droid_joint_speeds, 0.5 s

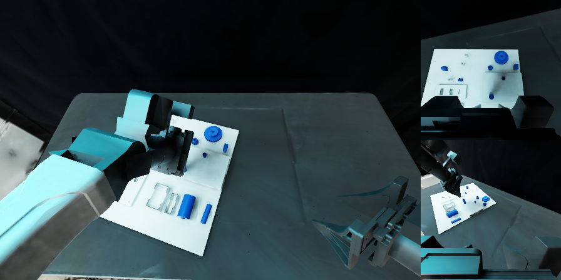R joints -6 61 47 -26 -34 -25, 298 -197 162, 69 50 -53, 58 -81 0, 73. L joints -17 106 87 -38 0 0, 419 125 102, 51 -15 -85, -28 -96 0, 41. Camera 238 19 530, 51 4 -86, 3 -100 -3

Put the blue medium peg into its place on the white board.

[0.00, 0.00, 0.00, 0.00, 0.00, 0.00, 0.01, 0.00, 0.18, 0.23, -0.02, 0.03, 0.00, 0.43]
